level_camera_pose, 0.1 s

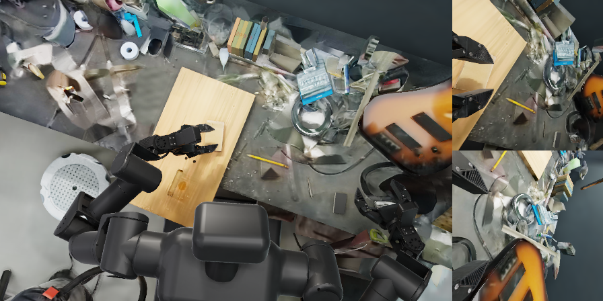R 465 1224 27, -19 59 78, 97 2 22, 108. L -44 1272 170, 69 70 19, 24 3 -97, 48. Camera 1408, 0 99 10, 100 0 0
R616806257481559578597502522108 L489818292569570519524503403048

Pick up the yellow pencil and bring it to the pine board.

L495819290568571515517503402044
